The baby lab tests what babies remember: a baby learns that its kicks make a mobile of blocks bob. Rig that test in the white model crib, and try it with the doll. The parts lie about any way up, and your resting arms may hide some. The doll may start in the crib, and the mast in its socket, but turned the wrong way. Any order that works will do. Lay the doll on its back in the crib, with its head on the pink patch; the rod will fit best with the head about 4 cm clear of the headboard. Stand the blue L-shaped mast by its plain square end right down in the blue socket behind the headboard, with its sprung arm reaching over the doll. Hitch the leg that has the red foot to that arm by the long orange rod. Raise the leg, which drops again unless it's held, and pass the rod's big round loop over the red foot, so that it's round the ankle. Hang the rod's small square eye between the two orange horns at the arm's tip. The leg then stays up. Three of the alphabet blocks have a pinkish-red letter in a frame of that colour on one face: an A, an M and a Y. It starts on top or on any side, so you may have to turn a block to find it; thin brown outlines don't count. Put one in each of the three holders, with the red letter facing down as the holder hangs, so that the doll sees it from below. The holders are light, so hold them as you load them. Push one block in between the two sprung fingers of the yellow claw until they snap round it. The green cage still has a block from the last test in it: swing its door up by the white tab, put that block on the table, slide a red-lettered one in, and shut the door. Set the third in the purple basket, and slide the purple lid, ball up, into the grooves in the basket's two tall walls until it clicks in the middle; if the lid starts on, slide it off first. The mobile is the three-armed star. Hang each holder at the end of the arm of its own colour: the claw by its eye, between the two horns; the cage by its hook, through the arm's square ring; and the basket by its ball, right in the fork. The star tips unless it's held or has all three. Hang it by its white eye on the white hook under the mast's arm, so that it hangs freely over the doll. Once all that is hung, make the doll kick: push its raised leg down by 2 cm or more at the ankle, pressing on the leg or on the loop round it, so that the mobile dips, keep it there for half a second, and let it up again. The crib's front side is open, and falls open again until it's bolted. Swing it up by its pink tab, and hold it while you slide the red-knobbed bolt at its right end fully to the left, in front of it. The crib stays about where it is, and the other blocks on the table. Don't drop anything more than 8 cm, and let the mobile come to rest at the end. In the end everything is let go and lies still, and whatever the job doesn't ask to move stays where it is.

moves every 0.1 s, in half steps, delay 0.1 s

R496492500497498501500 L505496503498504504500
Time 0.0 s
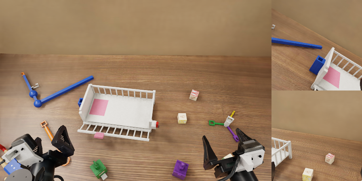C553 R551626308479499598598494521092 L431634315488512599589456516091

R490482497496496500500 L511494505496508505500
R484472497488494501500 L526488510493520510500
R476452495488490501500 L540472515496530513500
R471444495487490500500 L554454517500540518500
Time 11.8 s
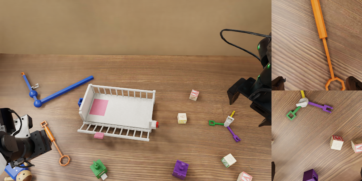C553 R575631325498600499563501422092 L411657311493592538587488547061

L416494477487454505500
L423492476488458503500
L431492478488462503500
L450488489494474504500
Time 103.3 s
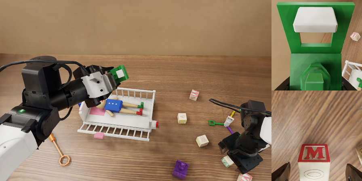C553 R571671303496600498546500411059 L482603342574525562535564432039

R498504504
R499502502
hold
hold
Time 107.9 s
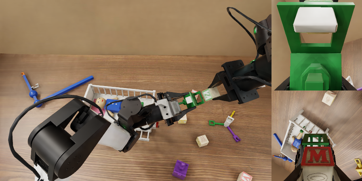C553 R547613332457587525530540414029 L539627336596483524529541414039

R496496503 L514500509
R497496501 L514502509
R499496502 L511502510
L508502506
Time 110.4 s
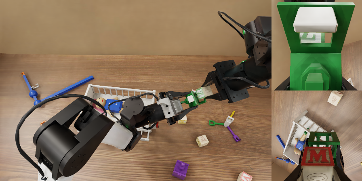C553 R544616334458586529529542414029 L540627337595482524529540413039

R504500491
R503502495
R501504498
hold
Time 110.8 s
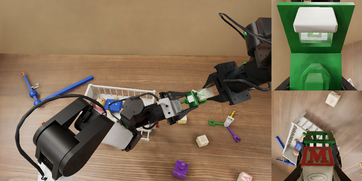C553 R544615333460587529528542414029 L540627337595482524529540413039

hold
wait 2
R498506499
R497512496498498499490
R495514497
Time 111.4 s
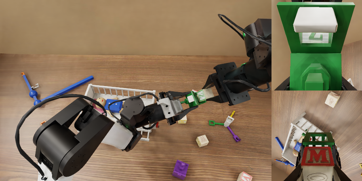C553 R544617333460587529529541414029 L540627337595482524529540413039

R493514501
R496508505503500499490
R497504505
R495500502
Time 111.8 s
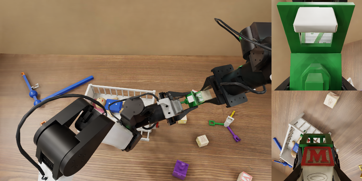C553 R543618333461587529529542414029 L540628337595482524529540413039

R494498499 L500496500
R490498497 L501496498
R488496497 L501496498
R494498499 L501496498
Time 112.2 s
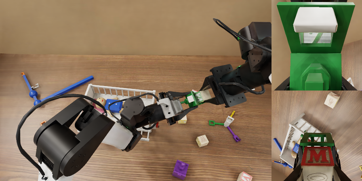C553 R543618333462588529530542414029 L540628337595482524529540413039

R497498501499500506490 L500496500
R499500502497498510490
R501504503496496513490
R500506504495494515490
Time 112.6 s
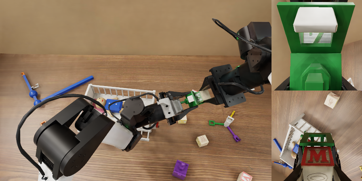C553 R543618333461587529529542414029 L540627337595481524530540413039

R502510505495492515490
R499518493497494514490
R498522486499496515490
R499522479501498512490
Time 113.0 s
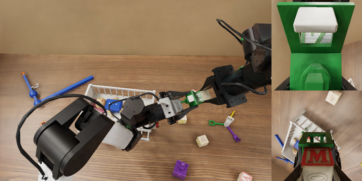C553 R543619333456585530528544415029 L541628337596482523529540413039

R497516483509502513490
R494514488516504517490 L497498501
R495506502514502516490 L496498503
R495496515514500513490
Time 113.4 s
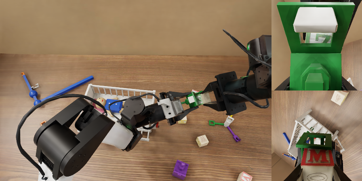C553 R543620332453579540523555419029 L541628337596482523528541414039

R495498515506498510490
R497498510503500508490
R499500506499500506490 L502500492
R500500504499500506490 L503500493
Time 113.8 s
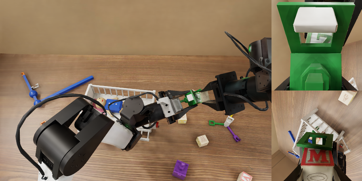C553 R542620334451576542522558421029 L540627338595481525531540414039

L503500493
L503500493
L503502495
R500502504 L503502495
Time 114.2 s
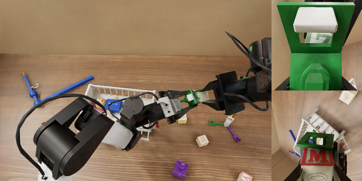C553 R542619334450575542521558421029 L540627338595481525531540414039

R498502504 L500502496
R498504504 L500502496
R499504502
R500504500
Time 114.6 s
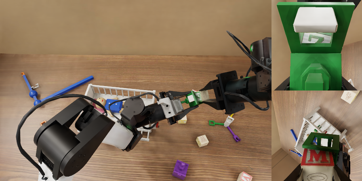C553 R542619334449575542520558421029 L541627337595481523529540413039

L496500505
L496502505
L496500505
L496500505
L496500503
hold
R504500502
R504498506
R504500500498500499490
R505500494
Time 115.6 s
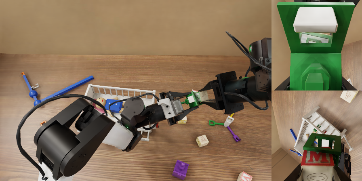C553 R542620334448575541520557420029 L541628337596482523529540413039

R507498490
R509500486
R510502485
R511502481
